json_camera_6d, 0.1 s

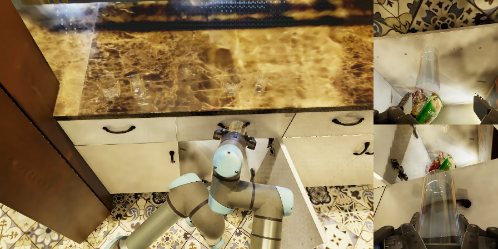R 177 32 1026, 23 -22 95, -95 -26 17, 59. L 140 310 1647, 8 -24 97, -99 -9 6, 87. Camera 860, -1 -52 -85
{"right": {"position": [0.177, 0.032, 1.026], "rotation": [-0.206, 0.942, 0.264, -0.951, -0.256, 0.172], "gripper": 0.059}, "left": {"position": [0.140, 0.310, 1.647], "rotation": [-0.072, 0.966, 0.247, -0.995, -0.089, 0.055], "gripper": 0.087}}

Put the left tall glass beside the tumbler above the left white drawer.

{"right": {"position": [0.175, 0.027, 1.020], "rotation": [-0.206, 0.943, 0.261, -0.954, -0.252, 0.160], "gripper": 0.019}, "left": {"position": [0.147, 0.312, 1.653], "rotation": [-0.057, 0.968, 0.246, -0.997, -0.069, 0.043], "gripper": 0.088}}
